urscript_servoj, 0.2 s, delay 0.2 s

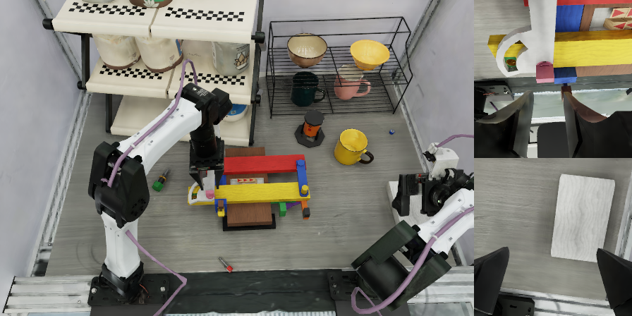R joints -57 62 48 -57 -36 -56, 181 -434 133, 65 10 -75, 10 -99 -4, 102. L joints -34 111 101 -85 8 -34, 239 95 147, -16 -6 -99, 2 -100 6, 34. Camera -193 21 953, 53 0 -85, -2 -100 -1
servoj([-1.0020, 1.0758, 0.8370, -0.9980, -0.6339, -0.9687]) # right
rq_move(2) # right
servoj([-0.5959, 1.9394, 1.7655, -1.4914, 0.1318, -0.5894]) # left
rq_move(171) # left

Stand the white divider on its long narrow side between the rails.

servoj([-1.1573, 1.2033, 0.5766, -0.5713, -0.6981, -1.0090]) # right
rq_move(0) # right
servoj([-0.3315, 1.4902, 1.5895, -1.4324, 0.2434, -0.1843]) # left
rq_move(169) # left
